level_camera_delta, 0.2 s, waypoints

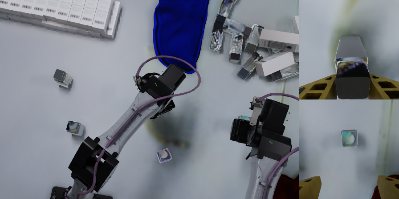R 291 1071 104, 8 97 23, 98 -4 -19, 66. L 16 1168 184, -1 100 -3, 92 2 40, 31. Camera 1259, 0 98 18, 100 0 0

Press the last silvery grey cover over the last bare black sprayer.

R500500500500500500501 L500500500500500500535
